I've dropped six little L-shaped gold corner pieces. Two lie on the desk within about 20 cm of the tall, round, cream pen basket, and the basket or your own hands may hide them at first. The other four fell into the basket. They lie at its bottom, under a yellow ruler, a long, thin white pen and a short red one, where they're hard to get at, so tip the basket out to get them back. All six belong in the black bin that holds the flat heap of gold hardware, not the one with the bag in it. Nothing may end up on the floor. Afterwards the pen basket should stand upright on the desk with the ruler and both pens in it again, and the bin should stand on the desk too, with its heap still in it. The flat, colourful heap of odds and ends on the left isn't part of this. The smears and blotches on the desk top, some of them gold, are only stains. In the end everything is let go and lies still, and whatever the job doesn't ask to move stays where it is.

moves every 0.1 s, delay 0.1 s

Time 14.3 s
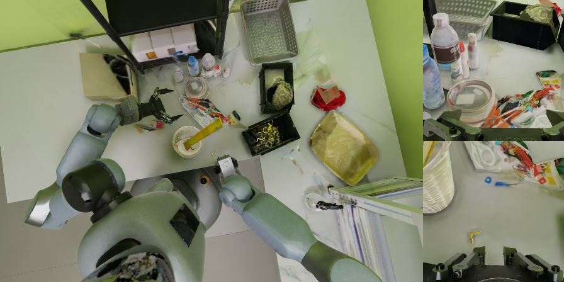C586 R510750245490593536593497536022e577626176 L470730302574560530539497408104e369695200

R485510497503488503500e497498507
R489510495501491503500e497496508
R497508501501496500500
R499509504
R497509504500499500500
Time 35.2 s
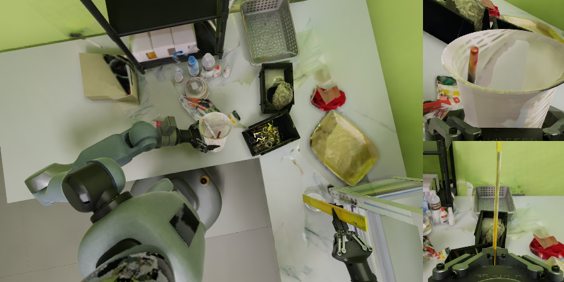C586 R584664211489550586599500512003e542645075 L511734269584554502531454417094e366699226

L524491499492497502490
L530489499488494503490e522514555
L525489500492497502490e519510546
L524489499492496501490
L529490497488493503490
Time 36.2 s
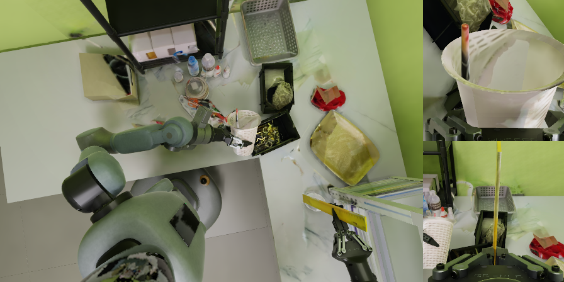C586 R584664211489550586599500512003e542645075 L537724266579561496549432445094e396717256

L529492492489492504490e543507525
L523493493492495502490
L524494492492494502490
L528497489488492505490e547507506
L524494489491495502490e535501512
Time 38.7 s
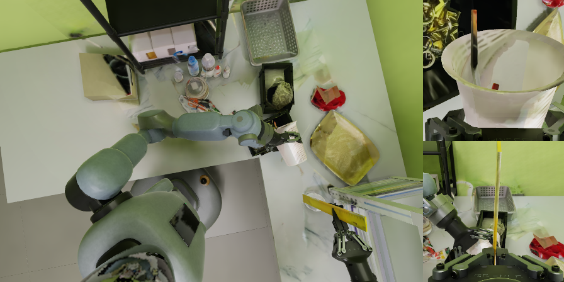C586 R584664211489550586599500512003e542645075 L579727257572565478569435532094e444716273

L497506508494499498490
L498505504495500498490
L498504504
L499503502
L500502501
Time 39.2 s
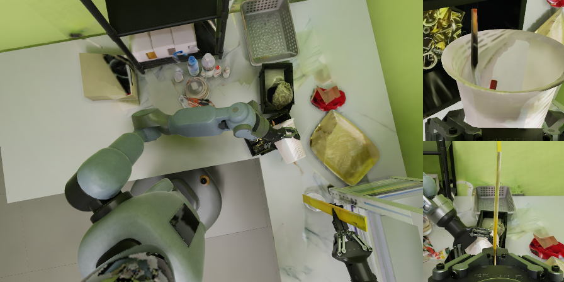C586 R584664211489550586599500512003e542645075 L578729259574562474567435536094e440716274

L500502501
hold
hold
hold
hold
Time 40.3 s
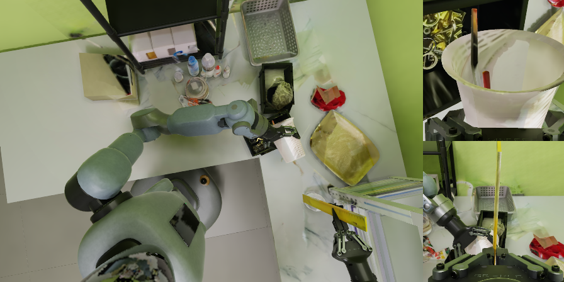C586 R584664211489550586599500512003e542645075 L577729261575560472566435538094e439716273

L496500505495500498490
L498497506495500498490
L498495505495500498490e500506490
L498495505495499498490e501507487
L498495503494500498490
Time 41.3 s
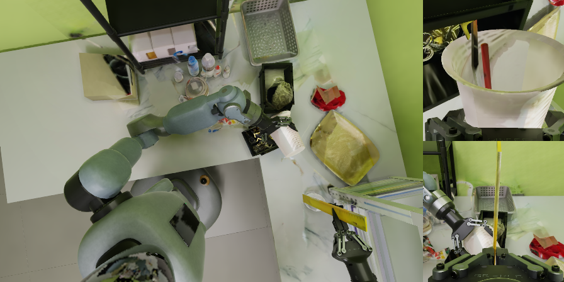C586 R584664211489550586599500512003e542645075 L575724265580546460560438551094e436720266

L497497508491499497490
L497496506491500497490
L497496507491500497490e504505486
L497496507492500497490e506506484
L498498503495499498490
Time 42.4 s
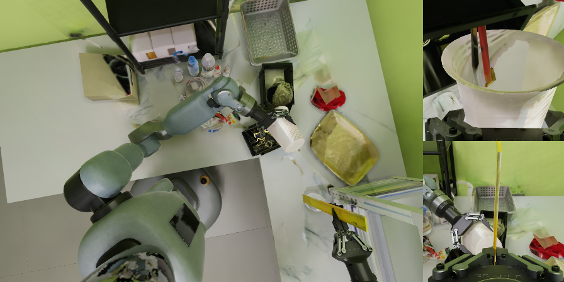C586 R584664211489550586599500512003e542645075 L574721269584532457554441561094e436723258

L501504494507496494490
L501502493507496494490
L502502493509496493490
L501503493508497494490
L500501494503499497490
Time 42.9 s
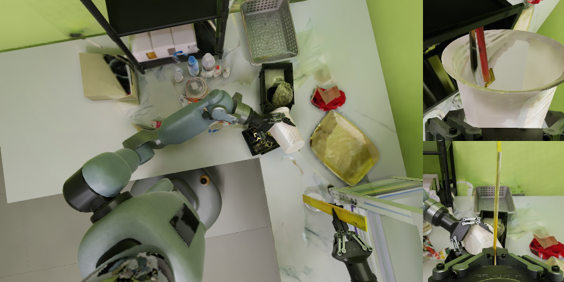C586 R584664211489550586599500512003e542645075 L575723268590528468542429556094e431725252

L500500496e496499503
L500499497e497499505
hold
L500498499
L500498499
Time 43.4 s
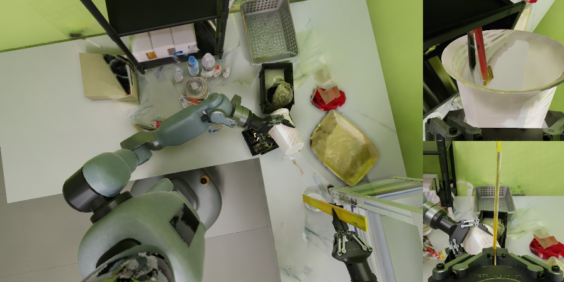C586 R584664211489550586599500512003e542645075 L575724267591527469541427555094e429726251

hold
hold
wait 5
L500501499498503506490
L499501499495506512490
L500499502494507514490
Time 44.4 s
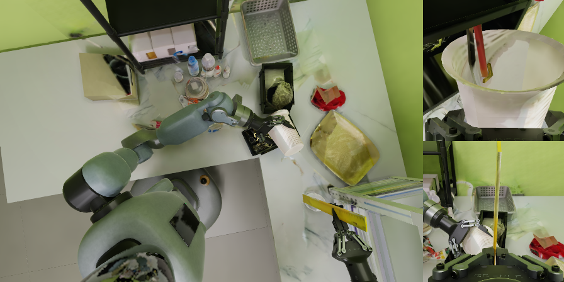C586 R584664211489550586599500512003e542645075 L574723266587533463549433556094e432724256

L500501502493506514490
L501502502493506514490
L500502502493507514490
L500502503493507514490
L500503503494507514490
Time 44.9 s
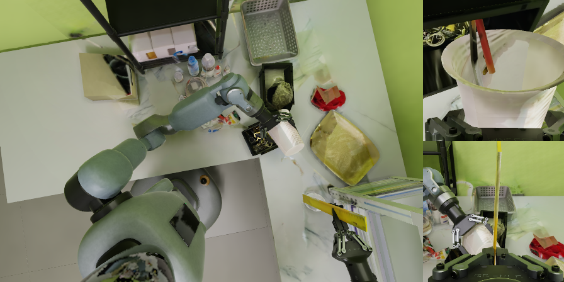C586 R584664211489550586599500512003e542645075 L573723266570548447571456555094e444719267

L501503503496503508490
L501502503499500503490
L500503501
L500503500
L500502501
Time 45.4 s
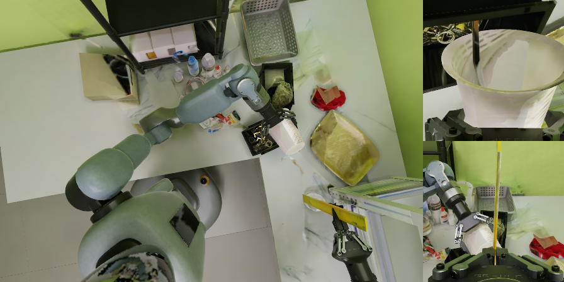C586 R584664211489550586599500512003e542645075 L574723266565551444576462553094e450715272

L500502501
L500502501
L500502501
L500502501
hold
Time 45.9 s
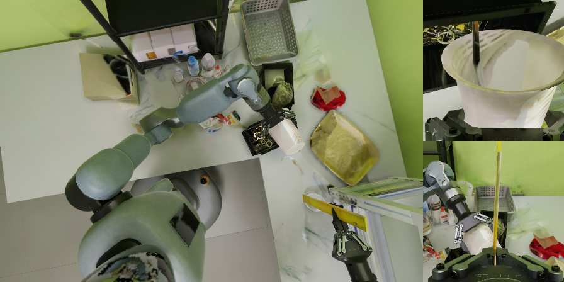C586 R584664211489550586599500512003e542645075 L574723267565551444576463554094e450715272

hold
hold
hold
L502505495507499500490
L505510491515498500490
L505508485519499499490
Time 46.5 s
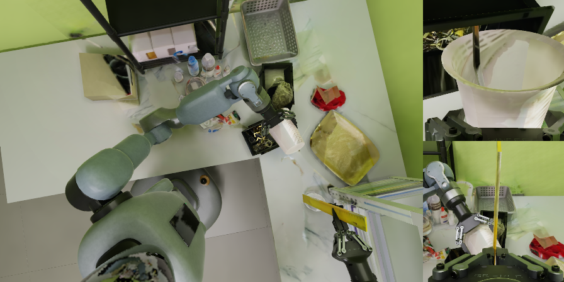C586 R584664211489550586599500512003e542645075 L575726266566558451575458551094e449715272

L505505485519499499490e490497509
L505500483518499499490e492493515
L505497484519500499490
L507494483519501498490
L507494483519501498490e507488516
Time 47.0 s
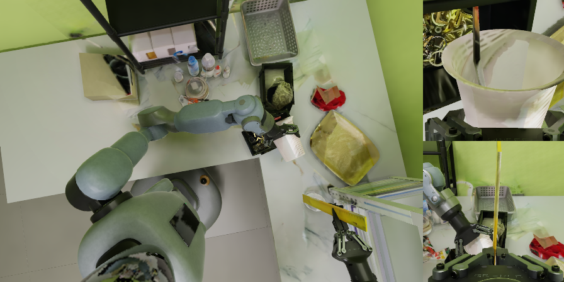C586 R584664211489550586599500512003e542645075 L577729260567570475574443535094e447713276

L507494483518502499490e510484520
L506493486519502500490
L491483491516504496490
L476473493513507492490
L467476502512508491490e461490523
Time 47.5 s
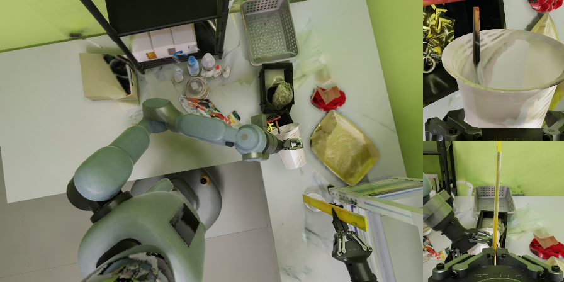C586 R584664211489550586599500512003e542645075 L577724256569572493572433515094e448708283

L466481499510509492490e458489521
L469486500508507494490
L469492499509508494490
L466497503511508494490
L470500503509506496490
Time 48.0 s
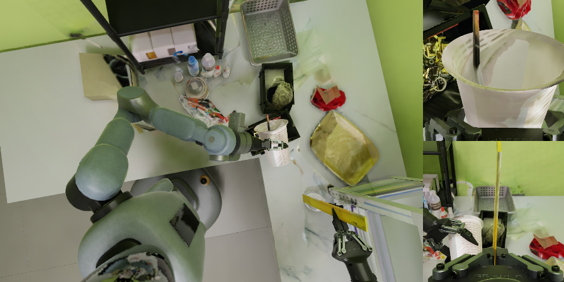C586 R584664211489550586599500512003e542645075 L561718258576565496564424492094e428703291

L472503502509507497490
L470507504511508496490
L472509503509507497490
L472512500509507499490
L470514502511508498490
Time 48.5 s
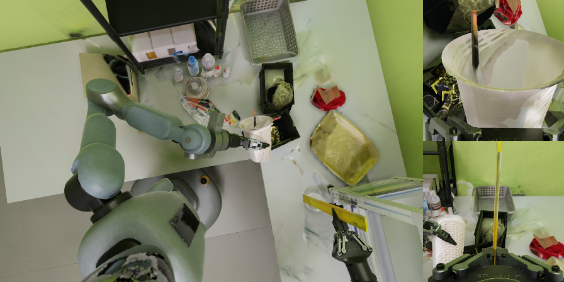C586 R584664211489550586599500512003e542645075 L545721262580560499557424469094e404693295

L473514500509507499490e464480498
L473515500509507499490e466478497
L472514502511508498490
L475514502509506500490
L475514499509507500490
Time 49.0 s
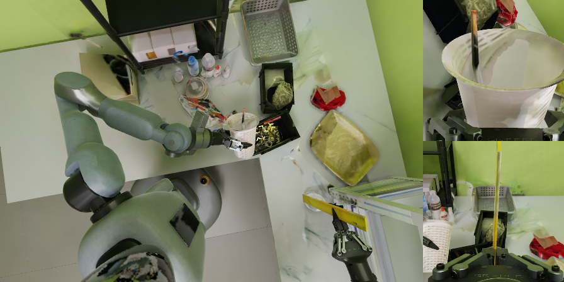C586 R584664211489550586599500512003e542645075 L532729265581559500550431448094e387679296

L471515500512509499490
L476514499509506500490
L476512498509506500490
L471511499513509498490
L478511498508506500490
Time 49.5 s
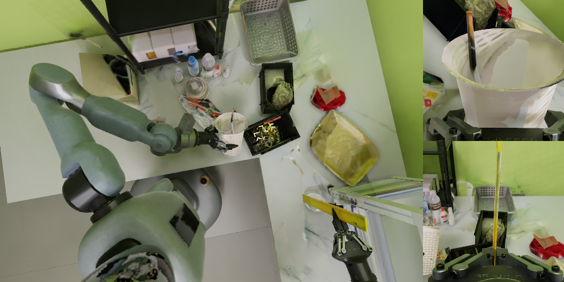C586 R584664211489550586599500512003e542645075 L519734266583556502539444427094e379665297

L478510497508505500490
L472508499514507498490
L463512496515508500490
L464509495515508500490
L464505494516508500490
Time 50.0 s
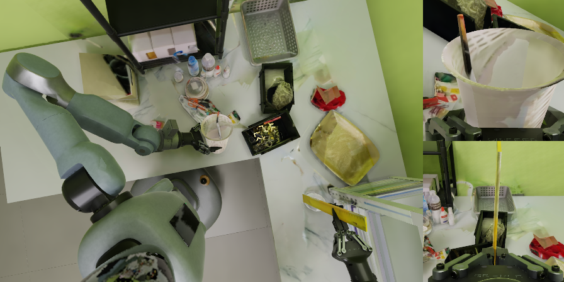C586 R584664211489550586599500512003e542645075 L506737266585553505528463412094e375651298

L462505493516507500490
L462504492515506500490
L464505492514505500490
L474505495509503501490
L478507496506502502490
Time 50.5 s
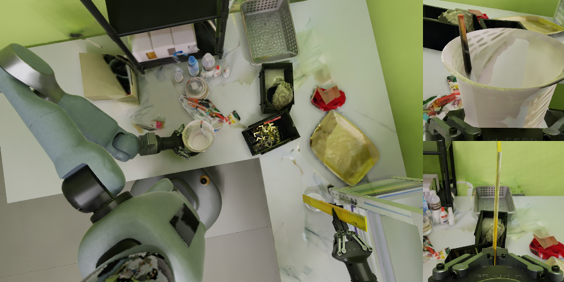C586 R584664211489550586599500512003e542645075 L489739263586550510519488403094e376641299

L481505497508502500490
L480507496507502501490
L484507496505501501490
L490504498
L495506498
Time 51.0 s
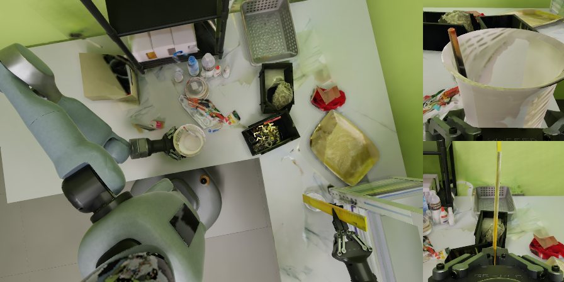C586 R584664211489550586599500512003e542645075 L482741262586549514516499401094e376641299

L499507499
L499508499
L499508499
L499507499
L499507499
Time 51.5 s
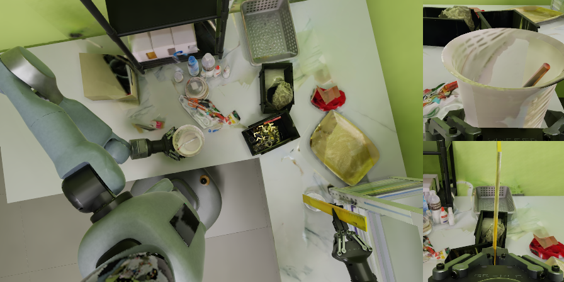C586 R584664211489550586599500512003e542645075 L481744263586549514516499401094e375644298

L500506499
L500504499
hold
hold
hold
L500500499500501500514
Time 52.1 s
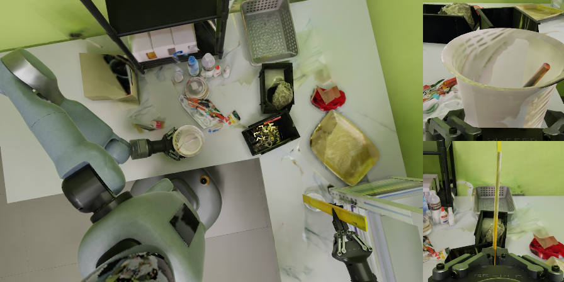C586 R584664211489550586599500512003e542645075 L481745262586549514516499401094e375645298

L500500499500501500511
L500500500500500500509
hold
hold
hold
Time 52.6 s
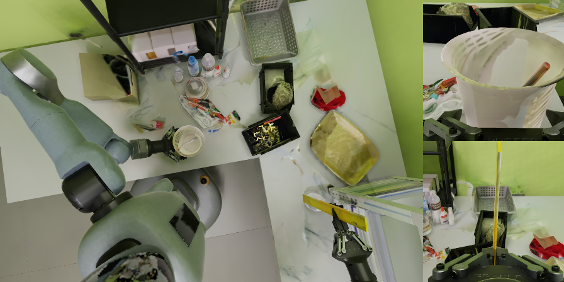C586 R584664211489550586599500512003e542645075 L481746262586549513516499401103e375643298

hold
L487493498503503502500
L474486496506506504500
L476489494505505504500
L476488497505506504500
L471485500507508506500
L480491501505505505500
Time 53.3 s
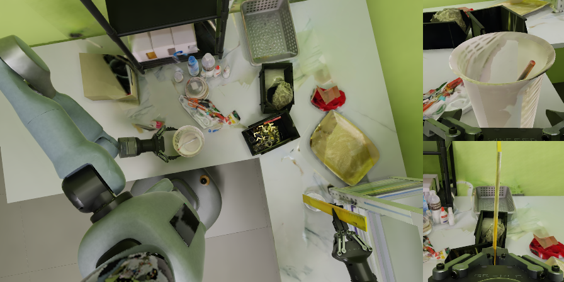C586 R584664211489550586599500512003e542645075 L468739262584553510503513401103e380629301

L489494511504505505500
L489493525507508508500
L492492525507507507500
L498491523507509506500
L500491528509511508500
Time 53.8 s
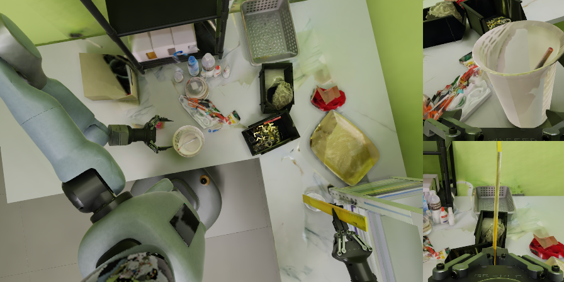C586 R584664211489550586599500512003e542645075 L463736271578562505489522403103e390609301

L501493522507507505500
L505494517507508505500
L508493522509511508500
L516489526512513508500
L520489520512514508500
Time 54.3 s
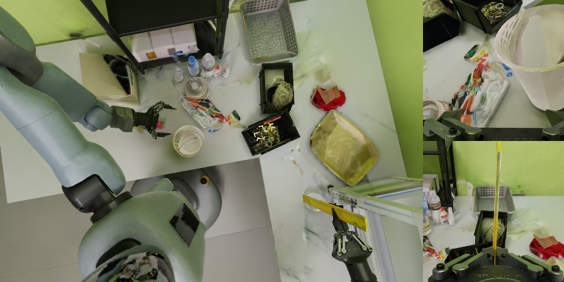C586 R584664211489550586599500512003e542645075 L465733283571571504471533410103e398594297

L525489515511514508490
L528490513511514507490
L531490509512514506481
L532491508512514506486
L535492503511514507480
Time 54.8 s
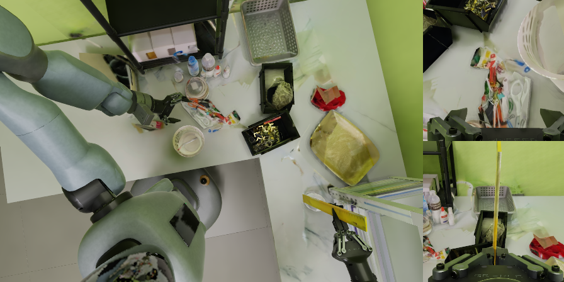C586 R584664211489550586599500512003e542645075 L478729292561579504446545430088e405584292

L536493502511514507486
L522496498506509503491
L521497498507509503486e509501504
L528497500510511506488
L524495498507509503492
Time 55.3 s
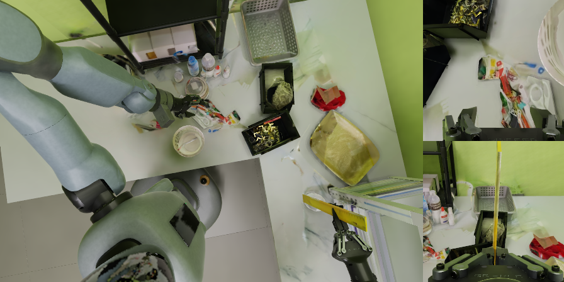C586 R584664211489550586599500512003e542645075 L494726293553585507427550453062e414582293

L522498497507509503487
L528499498511511506488
L522498497507508504492
L521499496507509504486e521500502
L527499496510512506488e532499500
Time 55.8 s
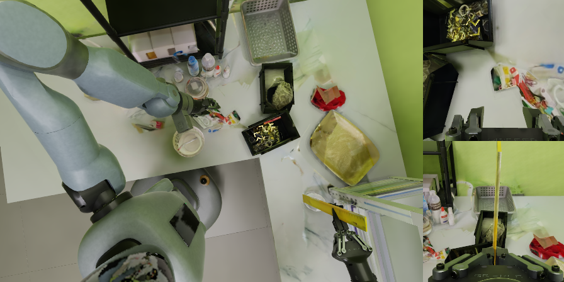C586 R584664211489550586599500512003e542645075 L505725292548587512418549472046e428580292

L536497494512514506480
L534500494513513506486
L532501493513513506480
L531501493512514507487
L530502493512514507492
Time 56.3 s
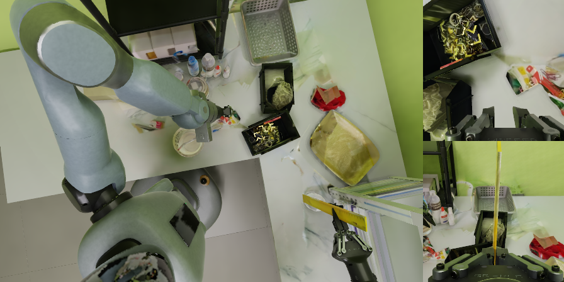C586 R584664211489550586599500512003e542645075 L522724289542588520409542504018e449578288

L530502494513513506500e538503487
L528504493513513506500e535507489
L528504492512513506500
L528505492513513507500
L528505493513513507500e532511488
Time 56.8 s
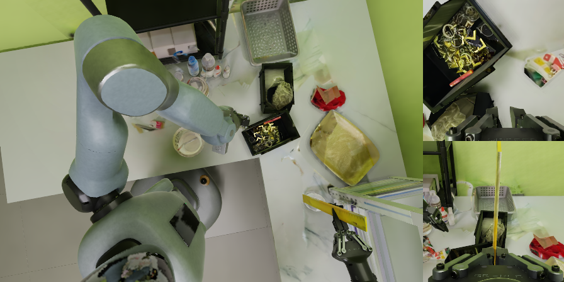C586 R584664211489550586599500512003e542645075 L536726285538587532410526535016e469580278

L528506492513513507500e528516495
L527508492512512507500
L528509490512513507500
L529508492513513507500e525525501
L531510491512512507500e521536517
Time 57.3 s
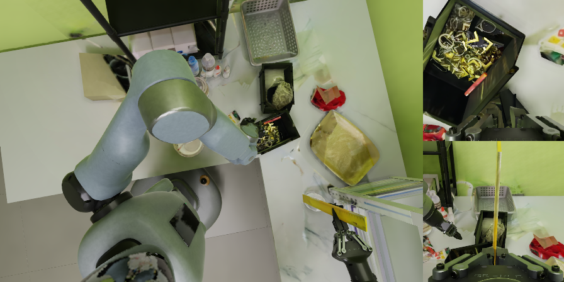C586 R584664211489550586599500512003e542645075 L549729282536582544420502560016e485588272

L533512489511511507500
L530517492511510506500
L528521494510510506500e519551518
L516528500507507505500e514547517
L509528504504504503500
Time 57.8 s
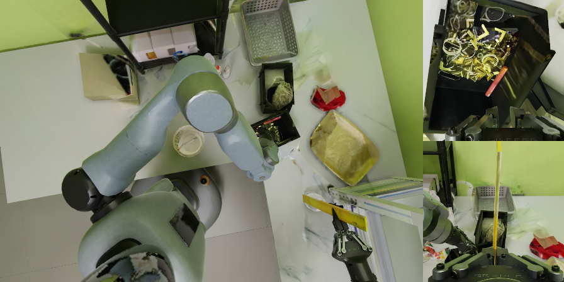C586 R584664211489550586599500512003e542645075 L563738279536577553433482572016e494607279

L502525506503503503500
L502514504e500522511
L500512504502501501500e498523514
L501513502501501501500
L500514501
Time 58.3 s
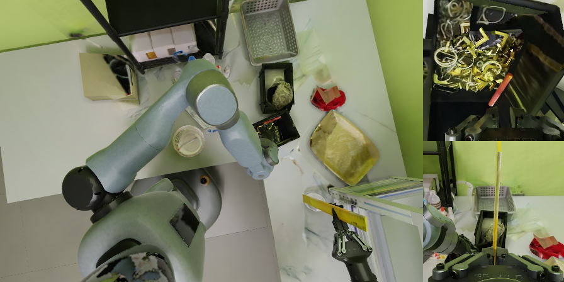C586 R584664211489550586599500512003e542645075 L564746281536576554437477574016e496620284

L501510503502501501500e497521511
L500509502e494524514
L499510500500500501500
L501507500
L501506502501501501500e494518511
